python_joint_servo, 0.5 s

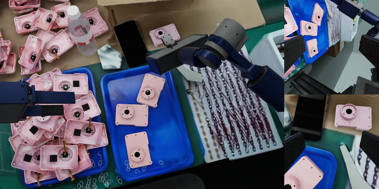R joints -44 78 45 -78 25 76 28, 593 -156 72, 51 13 -85, 22 -97 -2, 86. L joints -126 -102 84 -94 -56 118 -30, 450 134 230, -8 -86 -50, -4 -50 87, 86. Camera 239 -6 868, 28 -7 -96, -25 -97 -1
right.servo_j([-0.761, 1.363, 0.793, -1.359, 0.444, 1.333, 0.481])
right.gripper.move(0.086)
left.servo_j([-2.198, -1.778, 1.459, -1.635, -0.972, 2.066, -0.524])
left.gripper.move(0.086)

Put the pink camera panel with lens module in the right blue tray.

right.servo_j([-0.778, 1.327, 0.834, -1.252, 0.445, 1.126, 0.361])
